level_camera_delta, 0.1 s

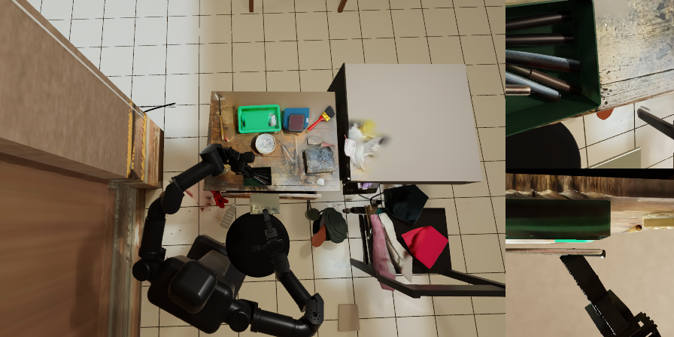R 65 1439 29, -24 0 97, 0 -100 1, 4. L -12 1424 226, 53 78 -34, -21 -26 -94, 11. Camera 1499, 0 98 18, 100 0 0

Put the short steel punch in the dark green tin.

R500500500500500500496 L509499489498504499489
